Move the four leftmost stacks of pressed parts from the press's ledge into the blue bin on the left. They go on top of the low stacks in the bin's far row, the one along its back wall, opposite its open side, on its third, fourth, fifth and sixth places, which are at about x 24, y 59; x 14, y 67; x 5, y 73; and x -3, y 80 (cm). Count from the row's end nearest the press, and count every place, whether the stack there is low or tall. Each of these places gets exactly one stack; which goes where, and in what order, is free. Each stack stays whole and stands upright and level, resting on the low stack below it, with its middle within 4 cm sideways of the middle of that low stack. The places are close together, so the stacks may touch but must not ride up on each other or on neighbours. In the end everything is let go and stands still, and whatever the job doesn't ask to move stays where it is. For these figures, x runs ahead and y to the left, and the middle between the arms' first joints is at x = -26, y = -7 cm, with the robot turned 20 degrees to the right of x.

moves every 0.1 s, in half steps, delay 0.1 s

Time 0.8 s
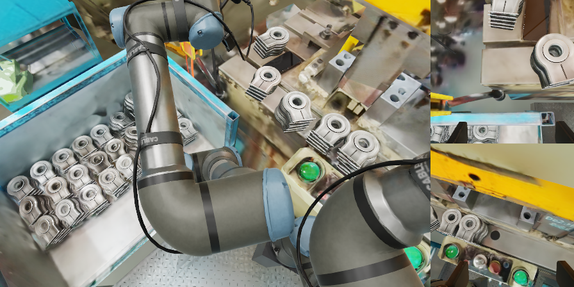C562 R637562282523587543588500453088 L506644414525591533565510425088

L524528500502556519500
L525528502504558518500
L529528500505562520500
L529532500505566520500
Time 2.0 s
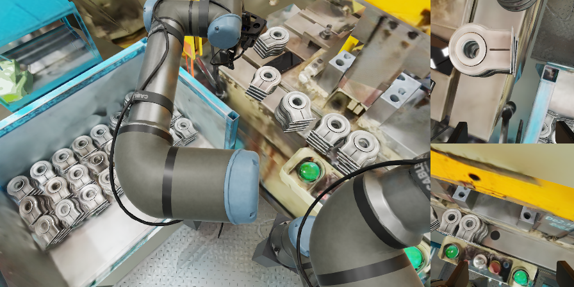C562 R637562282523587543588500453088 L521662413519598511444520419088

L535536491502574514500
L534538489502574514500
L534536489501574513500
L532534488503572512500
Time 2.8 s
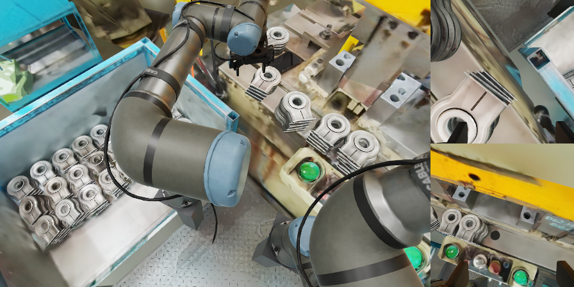C562 R637562282523587543588500453088 L533676408507600501400507495088

L526526489499556507500
L524526489499552507500
L521522493500546504500
L518520492500542504500
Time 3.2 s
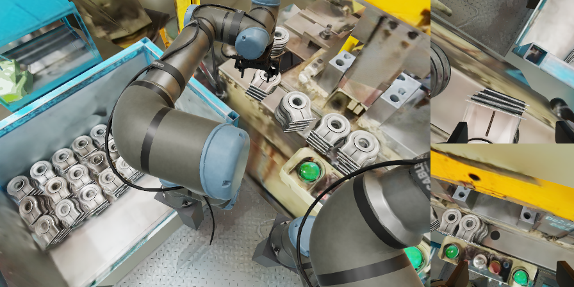C562 R637562282523587543588500453088 L537680406503600498405503530088

L516520491498536505500
L514516492500532504500
L513512494500524504500
L509508496501518502500
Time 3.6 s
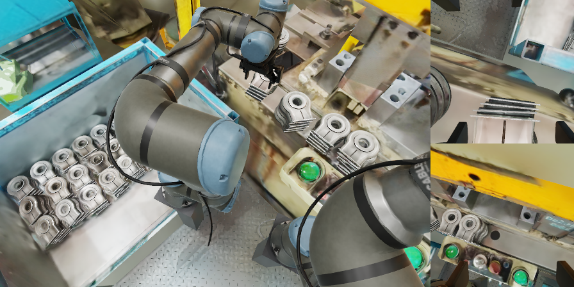C562 R637562282523587543588500453088 L540684405499600498413500550088

L505506498498510501500
hold
hold
hold
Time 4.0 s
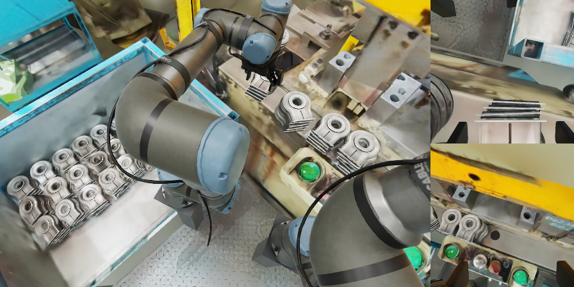C562 R637562282523587543588500453088 L541685404498600497417500555088

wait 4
L510528517
L528584542
L536608550500502500500
L523574527
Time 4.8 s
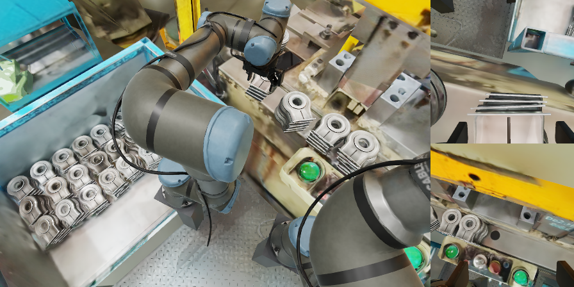C562 R637562282523587543588500453088 L544693409499600497417500556088

L507524506
hold
hold
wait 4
L500500500500500500460
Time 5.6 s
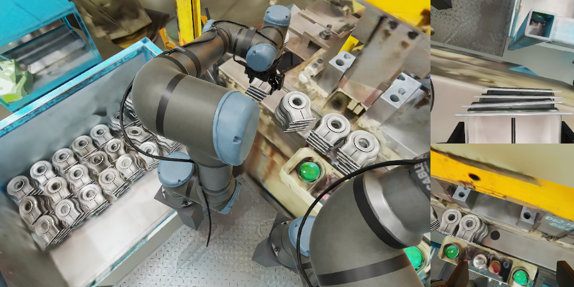C562 R637562282523587543588500453088 L546699411499600497417500556088

L500500500500500500460
L500500500500500500460
L500500500500500500460
L500500500500500500460
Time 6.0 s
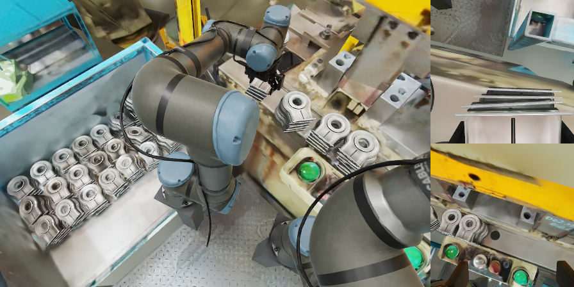C562 R637562282523587543588500453088 L546699411498600497417500556085

L500500500500500500460
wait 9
L500498500
L500494500
L499490498
L497482499
L497478499
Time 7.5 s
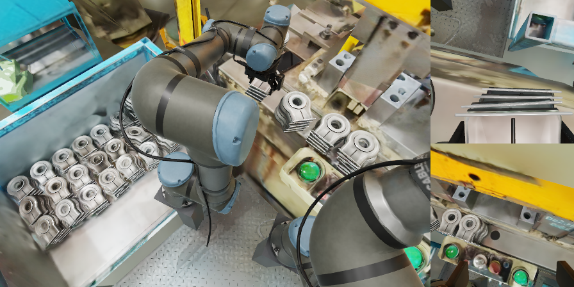C562 R637562282523587543588500453087 L545698410498600497417500556085

L496474500
L496476500
L496482502
L499490503
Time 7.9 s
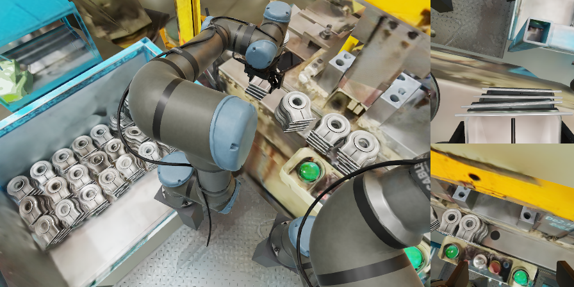C562 R637562282523587543588500453087 L545695410498600497417500556085

L502494504
L502496504
L502496504
hold
hold
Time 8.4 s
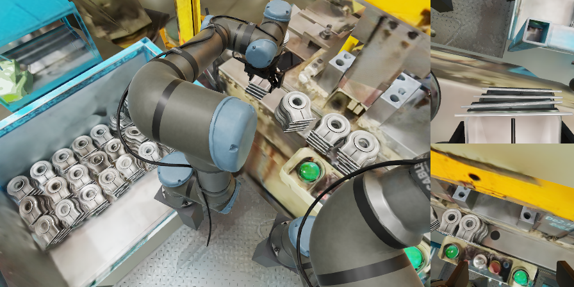C562 R637562282523587543588500453087 L545694410498600497417500556085

L490496498502494499490
L464490483500478500490
L428486462500454500490
L403486441498436501490
L392492426500424500490
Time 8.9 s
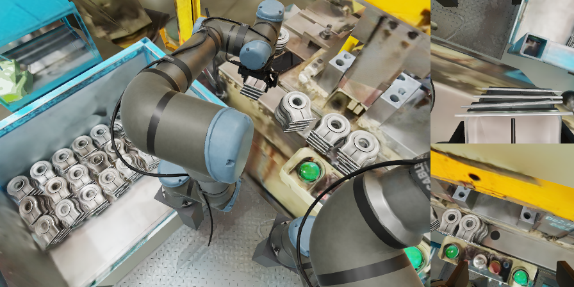C562 R637562282523587543588500453087 L535692405499600497406500535085

L396500420500422500490
L408508423500426500490
L431512435498438501490
L458510455498460501490
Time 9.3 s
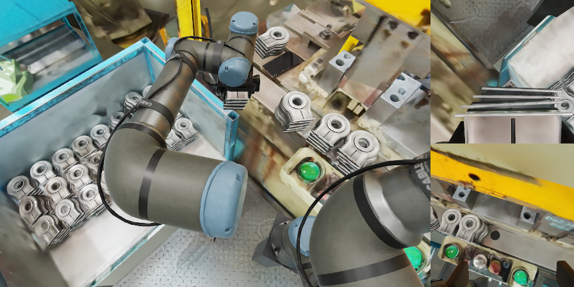C562 R637562282523587543588500453087 L519692393500600498400500495085

L481508478498482501490
L495504494
L499504498
L499504498
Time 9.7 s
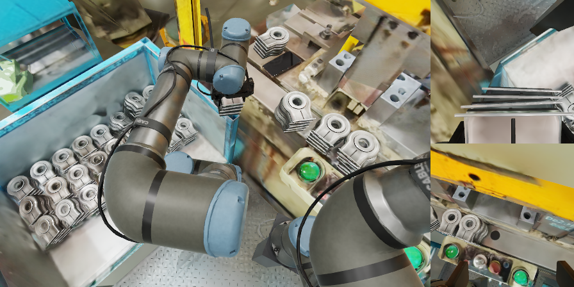C562 R637562282523587543588500453087 L516692389500600497402500482085

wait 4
L495502502
L478508514500496500490
L455516531500490500490
L429524547502486499490
